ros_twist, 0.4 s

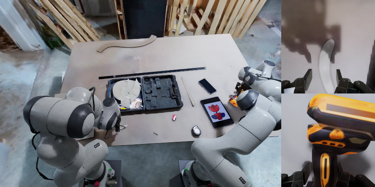R 593 -781 51, 0 0 -100, -54 -84 0, 54. L 306 216 41, 0 0 -100, 98 18 0, 51. Camera -127 21 1122, 56 2 -83, 1 -100 -2

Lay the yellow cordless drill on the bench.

right_twist: {linear: {x: 0.000, y: 0.001, z: -0.023}, angular: {x: 0.00, y: 0.00, z: 0.00}}
right_gripper: {position: 0.015}
left_twist: {linear: {x: 0.000, y: 0.000, z: 0.000}, angular: {x: 0.00, y: 0.00, z: 0.00}}
left_gripper: {position: 0.052}
